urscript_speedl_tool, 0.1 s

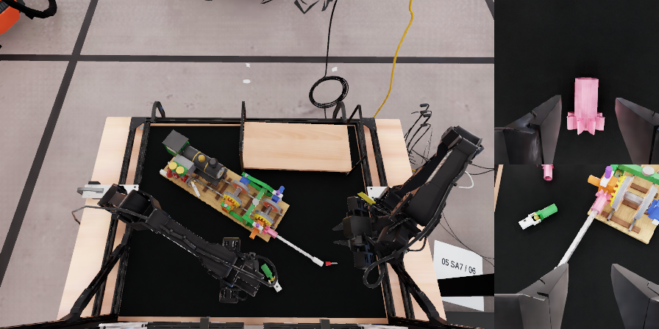R 239 827 159, -65 76 2, 2 -1 100, 31. L -54 994 80, 7 100 0, -3 0 -100, 38. Camera 1043, -1 91 41, 100 1 0

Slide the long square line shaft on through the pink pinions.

speedl(in_tool([0.000, 0.000, 0.000, 0.00, 0.00, 0.00]), a=5) # right
rq_move(157) # right
speedl(in_tool([-0.027, 0.005, 0.058, 0.00, 0.00, 0.00]), a=5) # left
rq_move(134) # left
